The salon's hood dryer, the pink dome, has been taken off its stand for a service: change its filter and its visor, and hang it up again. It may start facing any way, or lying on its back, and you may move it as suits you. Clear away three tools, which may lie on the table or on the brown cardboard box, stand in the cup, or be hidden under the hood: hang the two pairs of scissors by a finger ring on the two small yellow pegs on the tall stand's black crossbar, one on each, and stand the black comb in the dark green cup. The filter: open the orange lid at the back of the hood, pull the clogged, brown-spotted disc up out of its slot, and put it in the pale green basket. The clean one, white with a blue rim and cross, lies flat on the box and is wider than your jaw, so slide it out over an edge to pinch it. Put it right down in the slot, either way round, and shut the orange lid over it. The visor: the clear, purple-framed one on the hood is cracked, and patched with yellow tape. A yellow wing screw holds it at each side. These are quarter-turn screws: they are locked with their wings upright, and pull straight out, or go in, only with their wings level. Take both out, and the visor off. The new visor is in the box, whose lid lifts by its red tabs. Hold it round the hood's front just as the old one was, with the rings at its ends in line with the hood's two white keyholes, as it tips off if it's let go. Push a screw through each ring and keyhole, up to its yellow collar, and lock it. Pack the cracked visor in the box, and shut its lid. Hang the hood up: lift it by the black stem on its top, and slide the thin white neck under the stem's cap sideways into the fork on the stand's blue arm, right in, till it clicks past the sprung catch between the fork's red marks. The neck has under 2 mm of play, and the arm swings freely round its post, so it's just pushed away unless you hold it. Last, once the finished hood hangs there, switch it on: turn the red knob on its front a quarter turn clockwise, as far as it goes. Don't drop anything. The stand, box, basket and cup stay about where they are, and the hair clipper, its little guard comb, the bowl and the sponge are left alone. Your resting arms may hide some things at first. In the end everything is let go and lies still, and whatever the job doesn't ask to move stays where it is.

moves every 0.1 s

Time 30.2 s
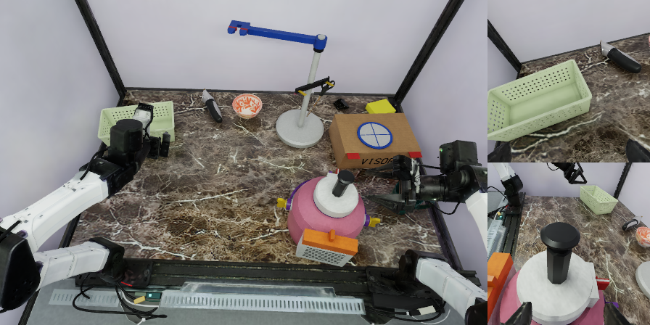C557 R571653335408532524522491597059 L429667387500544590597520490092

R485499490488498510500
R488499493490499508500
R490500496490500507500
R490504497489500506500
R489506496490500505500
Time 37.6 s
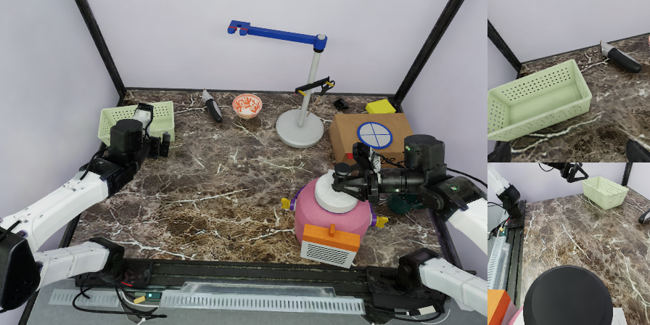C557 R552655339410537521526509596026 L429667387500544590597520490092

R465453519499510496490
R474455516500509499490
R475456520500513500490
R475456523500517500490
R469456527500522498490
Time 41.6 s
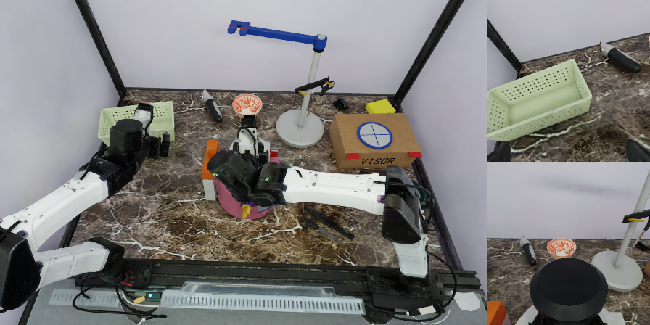C557 R503655373507520598600499493026 L429667387500544590597520490092

R498518504494496499490
R497517504493495498490
R497517504493495498490
R497517504493495498490
R497517504493495498490
R497517504493495498490
R497517504493495498490
R497517504493495498490
R497517504493495498490
R497517504493495498490
R497517504493495498490
R497504497494496498540
R497490490494496498540
R498489490495496498538
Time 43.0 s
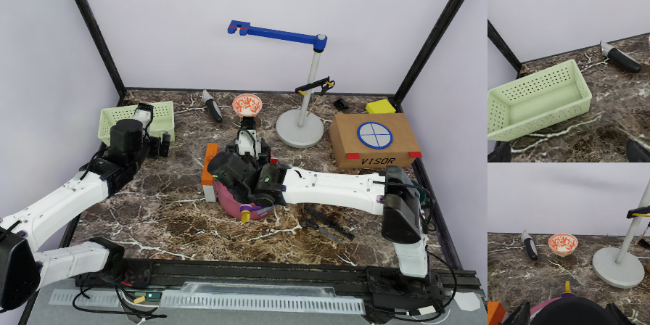C557 R503657372505524597600497496063 L429667387500544590597520490092

R500483494
R501483486499499502500
R501481478500500502500
R500478471
R501475470502501503500
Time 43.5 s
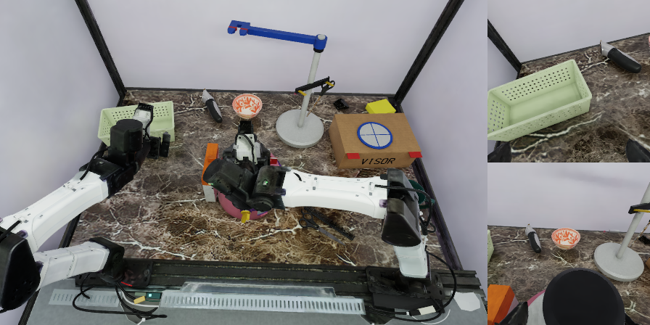C557 R501656367503526596600497498066 L429667387500544590597520490092

R505477475502502502500
R508482482503504500500
R509484490503504500500
R508484492503504500500
R508483492503503500500
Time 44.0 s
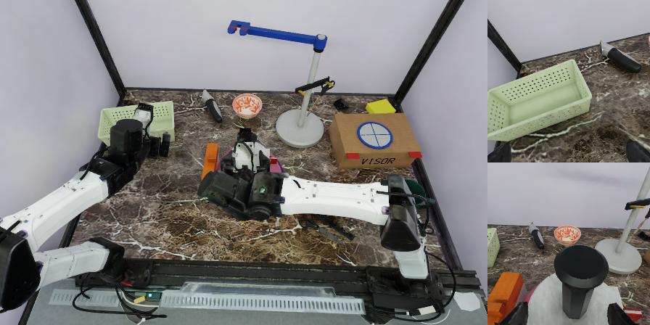C557 R500655360502527596600499498066 L429667387500544590597520490092

R507481490503503500500
R507481489504503500500
R506481489504503500500
R507482491504502499500
R507482495504502499500
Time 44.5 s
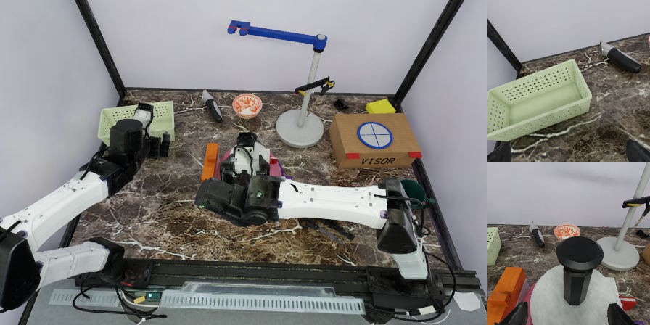C557 R500654356503527596600499497066 L429667387500544590597520490092

R507482497504502500500
R507482499504502500500
R507482499504502500500
R507482499504502500500
R507482499504502500500
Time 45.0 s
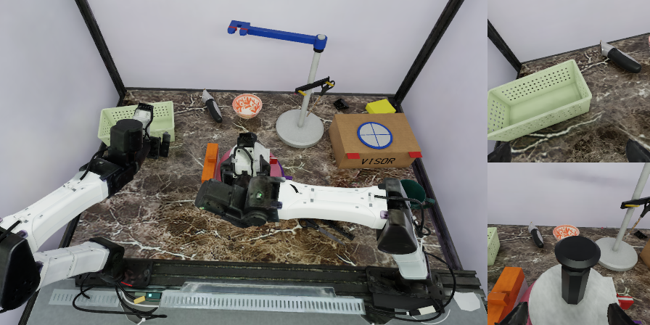C557 R501654356504526596600498497066 L429667387500544590597520490092

R506483499503502500500
R504485499
R503489499
R502496500
hold
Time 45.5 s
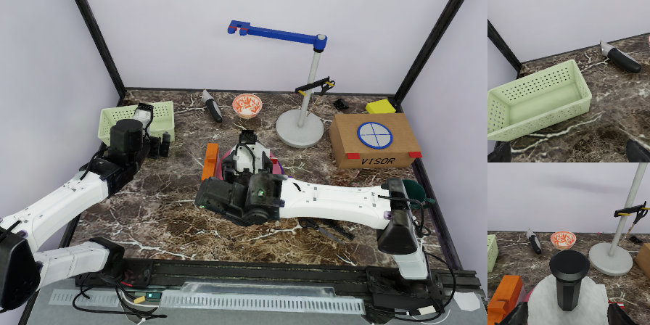C557 R502649356505523597600498495066 L429667387500544590597520490092

hold
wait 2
R503503498497498498500
R508506497494496495500
R515510493489493491495
R522514490484490487495
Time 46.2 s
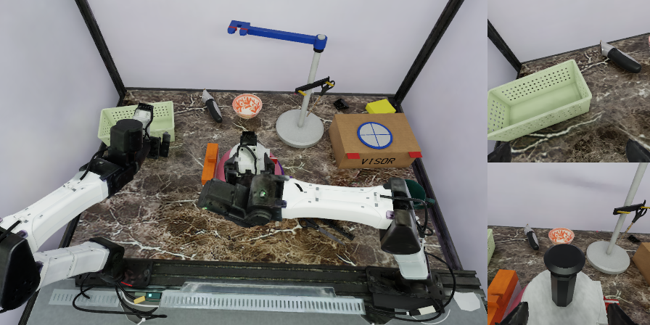C557 R504651355505526596600494497064 L429667387500544590597520490092

R527515487480488485492
R530518486478486484495
R532523485476485483493
R532528485475485482495
R532531484475484483492
